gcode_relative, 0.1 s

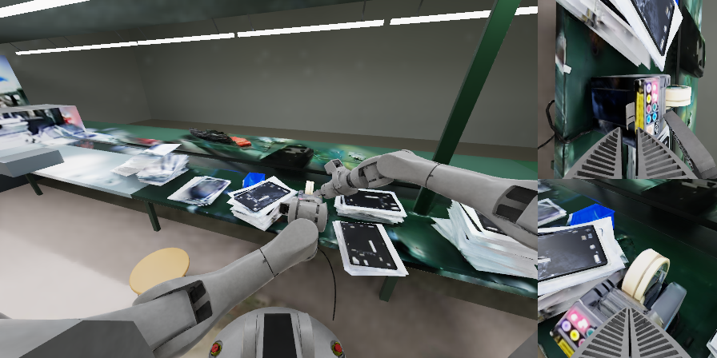R 512 -179 150, 68 32 -66, 43 -90 0, 0. L 396 -140 141, 79 -24 -56, 54 -16 83, 16. Base. Camera -244 25 614, 89 0 -45, 0 -100 -1

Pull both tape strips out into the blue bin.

T1 G91 G1 X-0.2 Y-0.5 Z0.0
T2 G91 G1 X0.7 Y1.0 Z0.3 A0.1 B0.0 C0.2 S16.0
